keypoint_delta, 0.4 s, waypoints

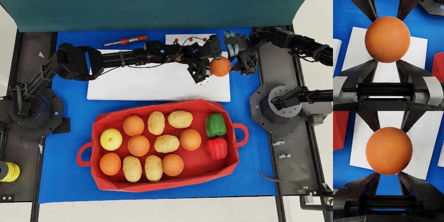R 245 884 457, -42 91 -9, -17 2 99, 33. L 168 892 446, 65 75 10, 15 0 -99, 35. Camera 977, 0 95 30, 100 0 0

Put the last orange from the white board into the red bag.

R492463487498500497497499506 L498448486502497506503497498
